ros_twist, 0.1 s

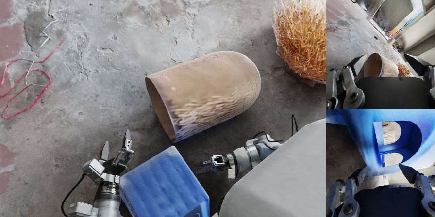R 242 -163 116, 42 90 -13, 12 9 99, 89. L 414 38 452, 76 -63 -13, -36 -58 73, 101. Camera 107 105 1201, 35 -27 -90, -61 -79 0

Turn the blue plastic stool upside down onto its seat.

right_twist: {linear: {x: -0.060, y: -0.003, z: -0.047}, angular: {x: -0.05, y: -0.14, z: 0.21}}
right_gripper: {position: 0.088}
left_twist: {linear: {x: 0.000, y: 0.000, z: 0.000}, angular: {x: 0.00, y: 0.00, z: 0.00}}
left_gripper: {position: 0.101}
